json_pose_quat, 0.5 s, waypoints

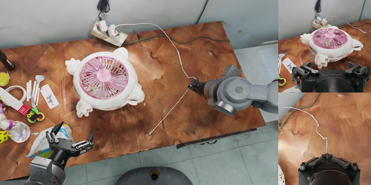R 476 -83 107, 44 10 -89, -47 -82 -33, 2. L 302 344 181, 79 -20 -58, -25 -97 -1, 102. Camera 151 196 870, 36 -8 -93, -3 -100 8
{"right": {"position": [0.476, -0.083, 0.107], "rotation": [0.117, -0.931, 0.281, -0.203], "gripper": 0.002}, "left": {"position": [0.302, 0.344, 0.181], "rotation": [0.056, 0.881, -0.115, 0.456], "gripper": 0.102}}

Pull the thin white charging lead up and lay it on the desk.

{"right": {"position": [0.484, -0.109, 0.054], "rotation": [0.091, -0.929, 0.305, -0.190], "gripper": 0.000}}
